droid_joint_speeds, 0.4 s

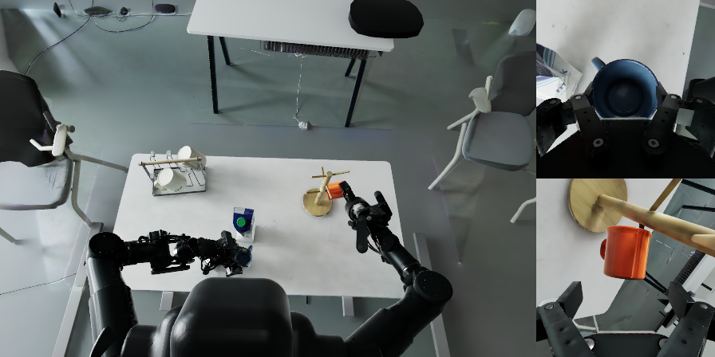R joints 59 -45 14 74 -23 -8 -26, 535 -332 196, 69 6 -72, 61 49 62, 88. L joints -64 24 10 -92 107 -23 -3, 302 33 105, 15 -57 -80, -96 -29 3, 67. Camera 19 -46 1272, 47 1 -88, 6 -100 2

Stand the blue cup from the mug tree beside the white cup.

[0.04, 0.24, 0.08, -0.43, 0.19, 0.11, -0.10, 0.00, 0.12, -0.15, 0.09, 0.28, 0.14, 0.14, -0.04, 0.71]
